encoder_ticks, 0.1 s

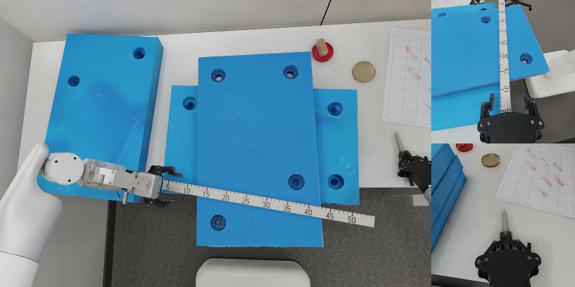R joints 56 53 -96 -54 88 3 7, 589 -424 17, 73 13 -67, 17 -99 0, 8. L joints -87 36 119 -48 -60 -17 -74, 495 187 166, -11 -67 -73, -99 16 0, 59. Camera 460 4 894, 19 11 -98, 0 -99 -11
2688,2646,954,1435,3047,2080,2127,8,1057,2463,3396,1504,1362,1852,1210,59

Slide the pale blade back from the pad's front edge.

2688,2646,952,1435,3048,2081,2129,0,1024,2480,3433,1450,1367,1864,1243,62
